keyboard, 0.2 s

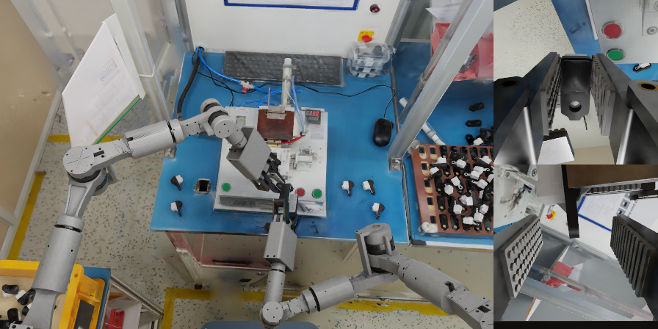R 93 1047 437, 19 6 98, -41 -90 14, 48. L 60 1056 467, 48 86 -17, 40 -3 92, 21. Camera 1302, -2 89 45, 100 2 0

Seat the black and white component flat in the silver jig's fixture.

R> z2 L> d3 w10 i4 e4 x5
